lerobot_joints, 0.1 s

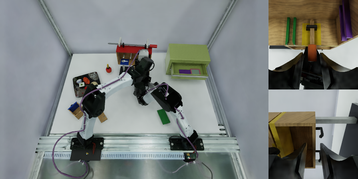R joints 43 133 67 67 65 90, 480 -40 118, 93 -36 2, 2 1 -100, 30. L joints -46 119 103 -21 -34 -24, 450 -37 184, 87 -9 -49, -9 -100 2, 36. Camera -174 2 951, 51 1 -86, 1 -100 -1
{"right_j1.pos": 43.2, "right_j2.pos": 133.3, "right_j3.pos": 66.9, "right_j4.pos": 67.4, "right_j5.pos": 64.7, "right_j6.pos": 89.9, "right_grip.pos": 33, "left_j1.pos": -46.4, "left_j2.pos": 119.3, "left_j3.pos": 103.3, "left_j4.pos": -21.4, "left_j5.pos": -34.2, "left_j6.pos": -24.3, "left_grip.pos": 40}

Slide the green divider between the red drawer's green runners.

{"right_j1.pos": 45.2, "right_j2.pos": 132.0, "right_j3.pos": 63.9, "right_j4.pos": 68.4, "right_j5.pos": 66.7, "right_j6.pos": 89.8, "right_grip.pos": 33, "left_j1.pos": -47.4, "left_j2.pos": 115.7, "left_j3.pos": 100.1, "left_j4.pos": -21.5, "left_j5.pos": -34.9, "left_j6.pos": -24.9, "left_grip.pos": 40}
